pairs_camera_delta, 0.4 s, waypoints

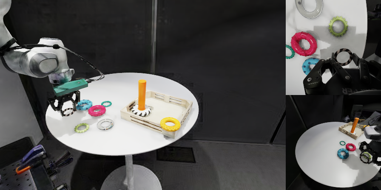R -364 83 789, -2 88 48, -71 33 -63, 60. Camera 520, 0 -88 -48

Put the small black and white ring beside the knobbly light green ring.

position x=-11 y=+25 z=+21 rotation rx=-0.1 ry=+0.2 rz=-1.0 grip=-40
